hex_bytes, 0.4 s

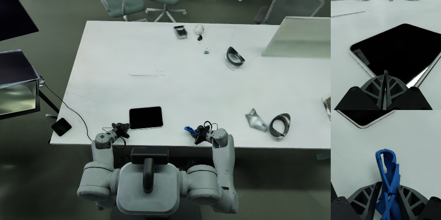R 194 1213 471, -54 73 42, 62 1 78, 23. L -222 1238 542, 53 49 69, 79 0 -61, 0. Camera 1252, 1 88 47, 100 -1 0

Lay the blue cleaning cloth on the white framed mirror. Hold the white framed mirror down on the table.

B9164FB1D8EC804721DB17EB80080F800800800FFF
